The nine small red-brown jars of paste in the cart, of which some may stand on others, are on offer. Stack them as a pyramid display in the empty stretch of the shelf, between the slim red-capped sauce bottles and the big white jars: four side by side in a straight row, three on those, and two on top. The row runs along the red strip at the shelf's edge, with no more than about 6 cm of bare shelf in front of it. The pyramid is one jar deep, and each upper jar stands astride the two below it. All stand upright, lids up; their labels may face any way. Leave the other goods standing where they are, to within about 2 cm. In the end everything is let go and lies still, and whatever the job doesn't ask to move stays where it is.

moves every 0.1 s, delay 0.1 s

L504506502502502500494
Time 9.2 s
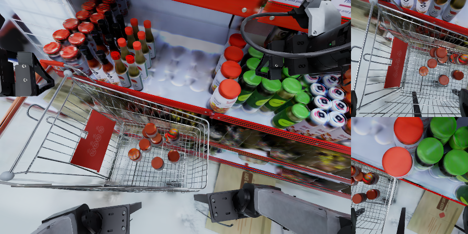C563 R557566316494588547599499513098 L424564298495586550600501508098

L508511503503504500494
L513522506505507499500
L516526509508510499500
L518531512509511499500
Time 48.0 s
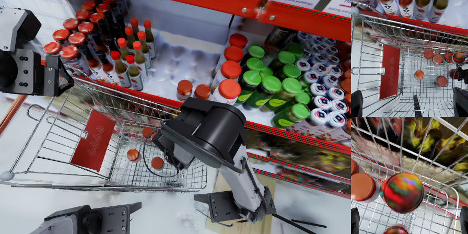C563 R502675313499575566598486517093 L431568304501586552600502495087

R500509510505501500500 L487496487497493500500
R502511510504501499500 L488494488498493500500
R503511508503501498500 L490494490498494500500
R505509507502501498500 L491497490498494500500
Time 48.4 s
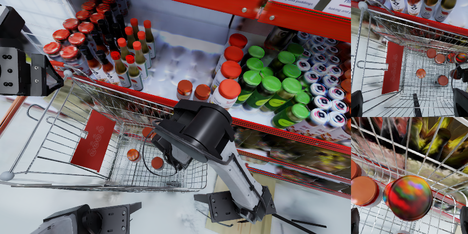C563 R500679315497573568598488517093 L427566301498586551600502501087

R505506505502501498500 L493499492498495500500
R505506504 L493499493498496500500
R505508504 L492497493498496500500
R505510504 L492496493499495500500
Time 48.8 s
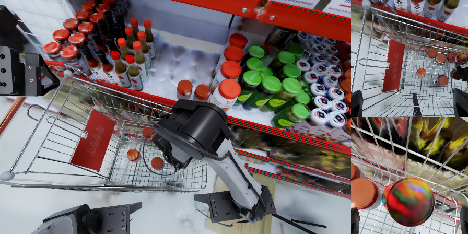C563 R500681316497572569598488517093 L426565300497586551600502503087

R506509504 L493497494499496500500
R505506503 L495500495498497500500
R504503502 L496500495498497500500
R504503501 L497501496
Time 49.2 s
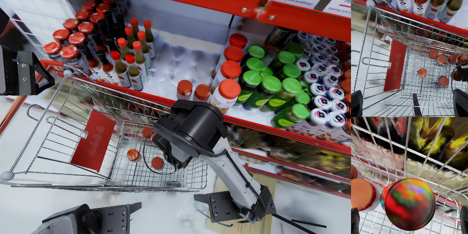C563 R500683317497572569598488517093 L425564299496586551600502505087

R505503501 L497501496
R505503500 L497501496498498500500
R505503500 L497501496
R505503500 L497501496
R505504500 L496501496
R505503500 L497502496
R505503500 L497501497
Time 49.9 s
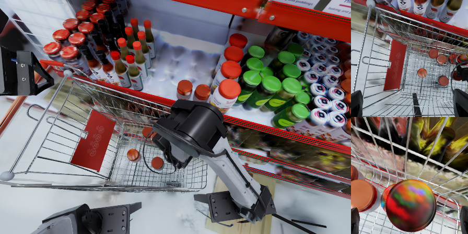C563 R500683317497572569598488517093 L425564299496586551600502505087

R505503500 L497501498
R505503500 L497502498
R505503500 L497501498
R505503500 L497502498
R504501501 L497502498
R503500502 L497502498
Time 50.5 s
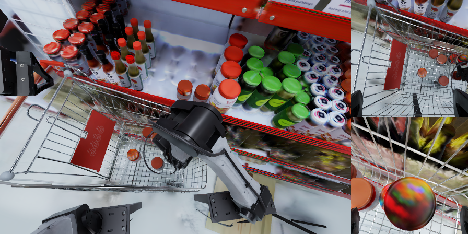C563 R500683317497572569598487517093 L425564299496586551600502506087

R503499502 L497502498
R503499502 L497502498
R503499502 L498501498
R503499501 L499501499
R503500501
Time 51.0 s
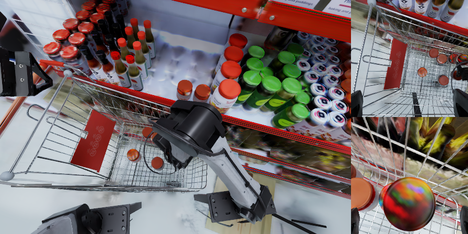C563 R500683317498572569598487517093 L424564298496586551600501506087

R503500501
R502500501
R502500501
R502500500
R500503502500500501500
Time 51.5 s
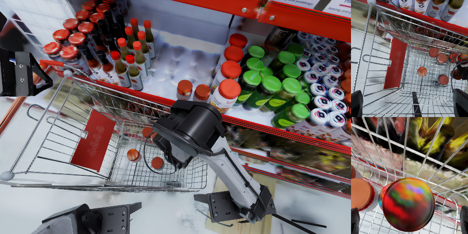C563 R501683317498572569598487517093 L424564298496586550600501506087

R498507504499499501500
R498513506
R498517506
R498521506
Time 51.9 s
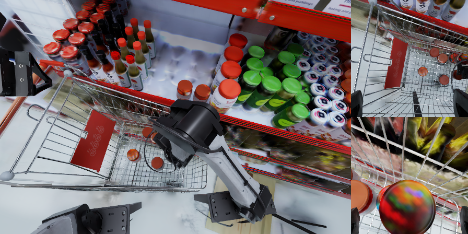C563 R501686319498572569598487516093 L424564298495586550600502507087

R498523506
R498521507499499502500
R497519507499499503500
R496515506499498503500
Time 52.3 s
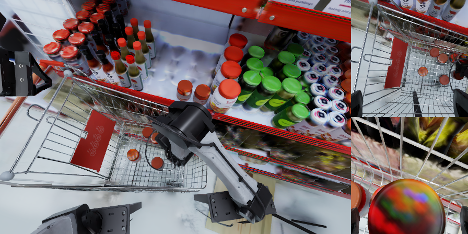C563 R502693321499572569598486516093 L424564298495587550600502507087

R496512505499498502500
R496507502499498502460
R496503500499498502460
R497502499499498502465
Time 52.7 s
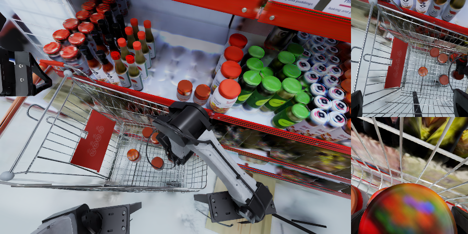C563 R501697322498572569598487516070 L424564298495587550600502507087

R498502498499499501475
R498501498499499501475
R498502498499499501475
R496488498500499502490
R493475498502499502490
R488460498503498503490
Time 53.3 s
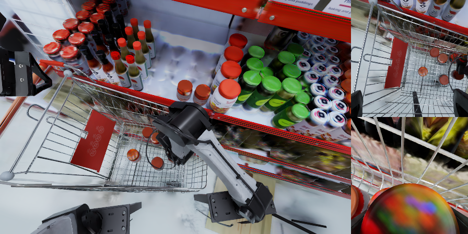C563 R501697323497572569598488517065 L424564298495587550600502507087

R482445502504497504490
R470428506506495507490
R465419505507493508490
R466416500506490508490
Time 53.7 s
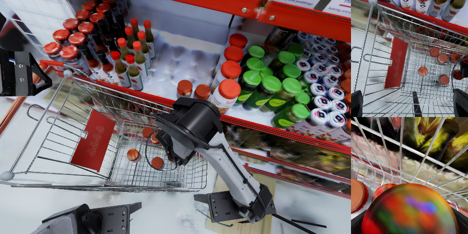C563 R501684320496573568597487519065 L424564298495587550600502507087

R469418495504488506490
R472420495503486505490
R472419496502485504490
R471419501503485505490
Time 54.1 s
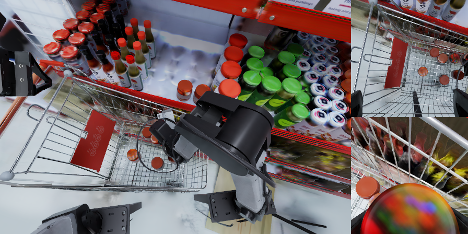C563 R493660320485570570595492529065 L424564298495587550600502507087

R471420505503485505490
R471419510504484505490
R472415515504483505490
R474412521505481506490
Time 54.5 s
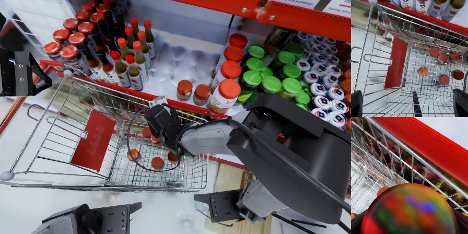C563 R486639320473569567590494542065 L424564298495587550600502507087

R481433517504485505490
R480433519505483505490
R480446522503481504490
R478448532503478504490
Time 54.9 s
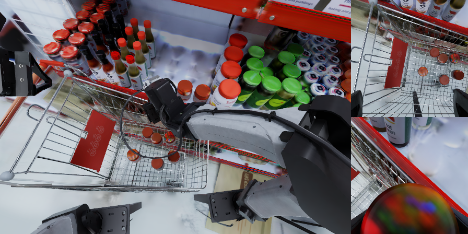C563 R482624327464569563584494554065 L424564298495587550600502507087

R477447541505478506490
R478460530505481505490
R480475527504482505490
R482482529503482505490
